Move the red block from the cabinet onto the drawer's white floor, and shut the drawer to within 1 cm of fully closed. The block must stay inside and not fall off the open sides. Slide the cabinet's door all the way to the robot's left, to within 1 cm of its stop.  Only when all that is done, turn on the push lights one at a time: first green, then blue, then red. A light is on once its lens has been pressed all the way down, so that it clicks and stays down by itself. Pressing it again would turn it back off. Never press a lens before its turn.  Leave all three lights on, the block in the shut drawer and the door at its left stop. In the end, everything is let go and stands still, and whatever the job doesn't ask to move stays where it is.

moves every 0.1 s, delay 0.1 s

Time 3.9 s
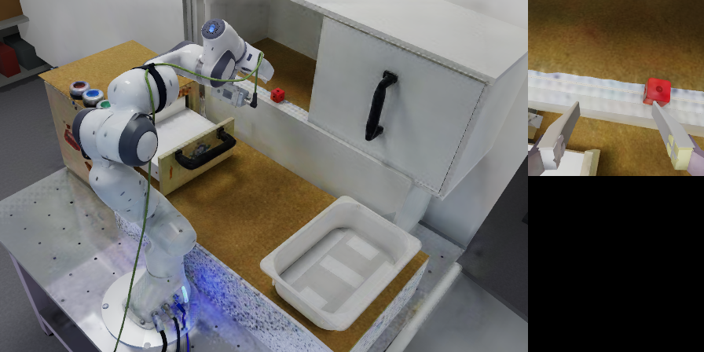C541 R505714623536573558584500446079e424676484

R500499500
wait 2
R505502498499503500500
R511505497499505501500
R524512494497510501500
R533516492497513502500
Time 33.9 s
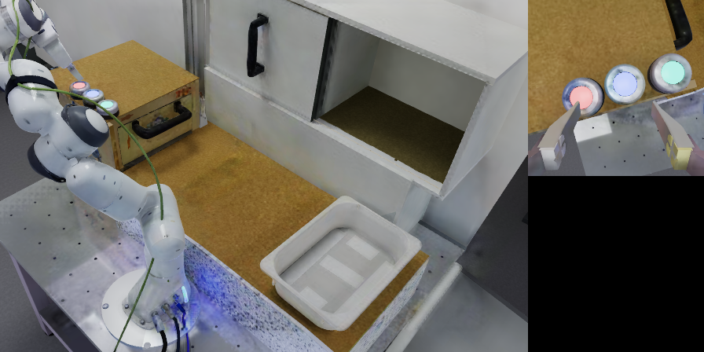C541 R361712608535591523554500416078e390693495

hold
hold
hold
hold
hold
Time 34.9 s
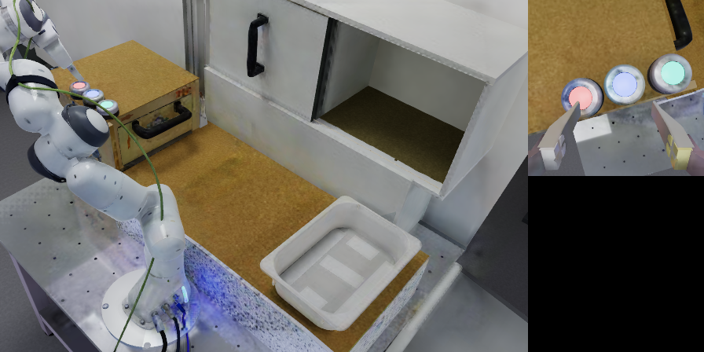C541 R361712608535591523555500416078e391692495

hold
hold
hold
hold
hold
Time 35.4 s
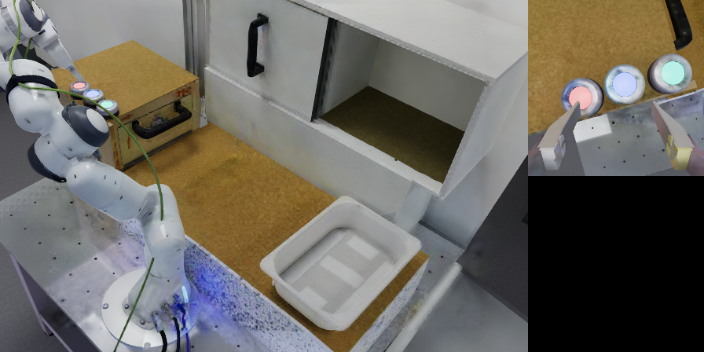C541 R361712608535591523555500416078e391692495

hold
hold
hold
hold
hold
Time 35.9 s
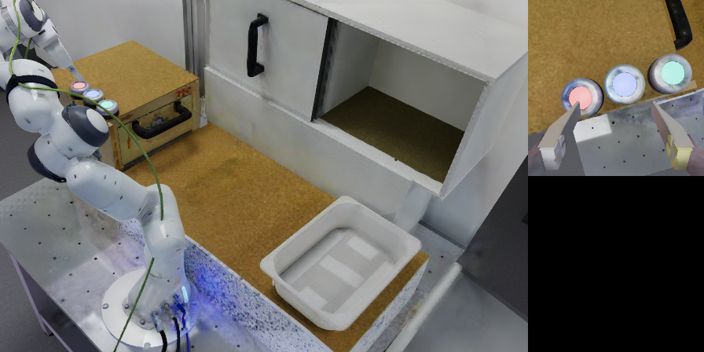C541 R361712608535591523555500416078e391692495

done
